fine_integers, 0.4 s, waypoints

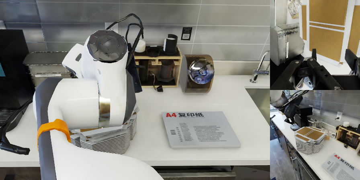R 458 -83 328, 61 22 -77, -72 -26 -64, 56. Camera -106 -212 777, 79 1 -62, 3 -100 2
45782,-8295,32790,-20611,14484,-5297,5583

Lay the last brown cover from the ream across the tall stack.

45668,-8261,33186,-20678,14448,-5203,5536
